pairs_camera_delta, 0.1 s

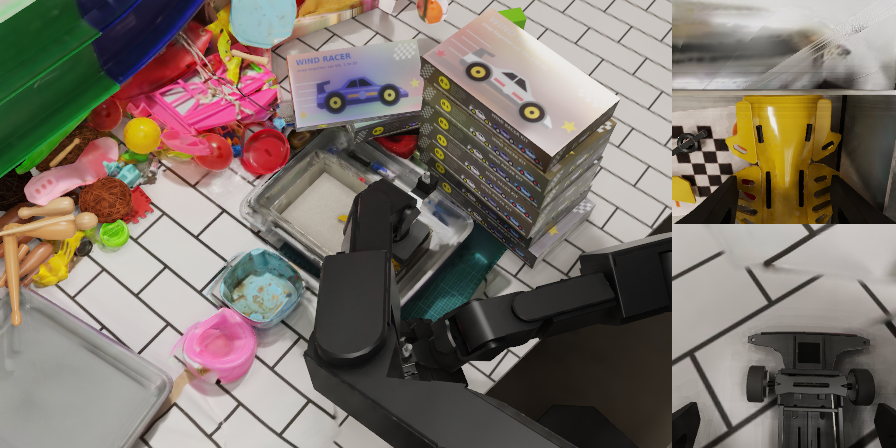R 98 237 1168, -61 55 57, -29 -82 49, 95. L 96 38 1284, 11 38 92, 77 55 -32, 50. Camera 1151, 0 -51 -86

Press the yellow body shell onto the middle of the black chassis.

R: position x=-3 y=-12 z=+3 rotation rx=+0.3 ry=+0.3 rz=+1.3 grip=+1 | L: position x=+0 y=+0 z=+0 rotation rx=+0.0 ry=+0.0 rz=+0.1 grip=+2
